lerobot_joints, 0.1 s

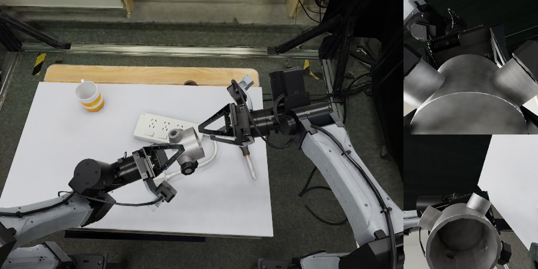R joints 17 89 77 -44 -69 22, 283 -62 283, -7 95 -29, 26 -27 -93, 98. L joints -39 85 26 75 30 105, 248 5 262, 34 -91 23, 45 -6 -89, 72. Camera 15 -43 832, 43 0 -90, 3 -100 1
{"right_j1.pos": 16.5, "right_j2.pos": 88.6, "right_j3.pos": 77.1, "right_j4.pos": -44.2, "right_j5.pos": -68.9, "right_j6.pos": 22.5, "right_grip.pos": 100, "left_j1.pos": -38.5, "left_j2.pos": 85.0, "left_j3.pos": 25.6, "left_j4.pos": 75.1, "left_j5.pos": 30.4, "left_j6.pos": 105.4, "left_grip.pos": 73}

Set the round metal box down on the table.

{"right_j1.pos": 15.6, "right_j2.pos": 87.1, "right_j3.pos": 72.9, "right_j4.pos": -38.4, "right_j5.pos": -73.6, "right_j6.pos": 27.8, "right_grip.pos": 100, "left_j1.pos": -38.8, "left_j2.pos": 85.8, "left_j3.pos": 26.4, "left_j4.pos": 75.2, "left_j5.pos": 29.6, "left_j6.pos": 104.3, "left_grip.pos": 56}
